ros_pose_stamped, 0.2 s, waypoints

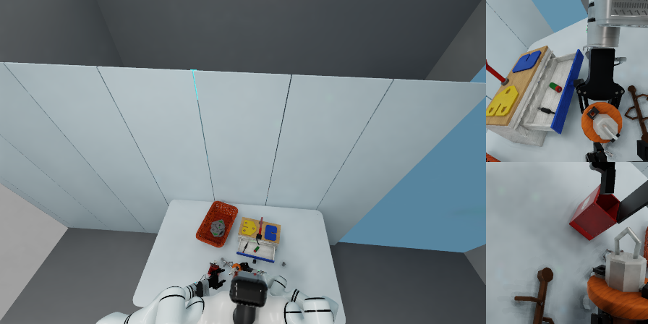R 249 21 57, 36 57 -74, 84 14 52, 30. L 188 120 133, 48 -65 -59, -85 -17 -51, 47. Camera -67 14 1340, 68 2 -73, 5 -100 2
right_pose: {position: {x: 0.2490, y: 0.0214, z: 0.0568}, orientation: {x: -0.547, y: -0.755, z: -0.361, w: 0.021}}
right_gripper: {position: 0.0299}
left_pose: {position: {x: 0.1877, y: 0.1200, z: 0.1333}, orientation: {x: 0.618, y: -0.642, z: 0.450, w: 0.058}}
left_gripper: {position: 0.0466}

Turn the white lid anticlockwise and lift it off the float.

right_pose: {position: {x: 0.2490, y: 0.0215, z: 0.0569}, orientation: {x: -0.547, y: -0.755, z: -0.361, w: 0.021}}
right_gripper: {position: 0.0006}
left_pose: {position: {x: 0.1843, y: 0.1170, z: 0.1317}, orientation: {x: 0.594, y: -0.651, z: 0.468, w: 0.062}}
left_gripper: {position: 0.0476}
